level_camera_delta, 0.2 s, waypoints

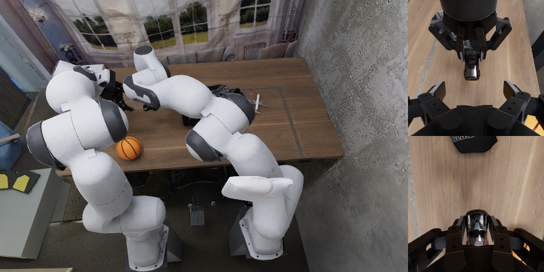R -255 935 736, -6 100 0, 17 1 -99, 35. L -349 882 713, 65 75 13, 18 1 -98, 85. Camera 1129, -1 86 51, 100 1 0

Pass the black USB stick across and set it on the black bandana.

R504503494499500501466 L499504503498500501501
